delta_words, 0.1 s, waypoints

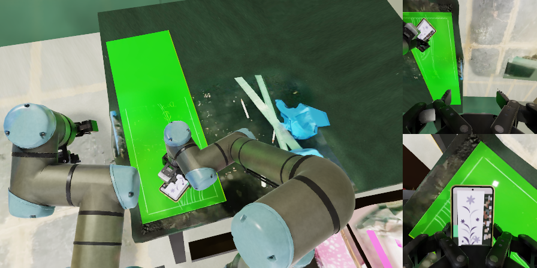R -53 1122 492, 0 100 1, -81 0 58, 81. L -323 756 452, -15 87 47, -96 -1 -27, 87. Camera 1180, 1 86 52, 100 -1 0

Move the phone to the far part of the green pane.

R left 34 up 13 away 101 tipaway 0 close 40
